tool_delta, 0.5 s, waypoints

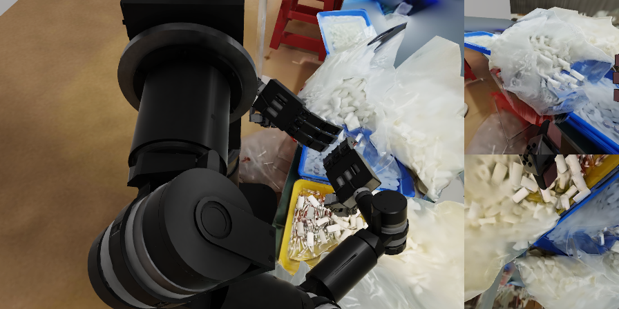R 366 1024 582, -29 93 21, 58 -1 81, 117, tips -37 84 167, 69 211 227, 66 238 202, 65 258 170. L 213 1037 862, 12 92 -37, -99 16 7, 117, tips -34 -91 164, 54 -218 212, 49 -244 186, 48 -262 153. Base. Camera 1154, 0 82 58, 100 0 0

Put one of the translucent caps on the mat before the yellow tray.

R499500505t500500500i500500500r500500500 L498501505500500500501t499500500i500500500m499500500r500500500 B500500500
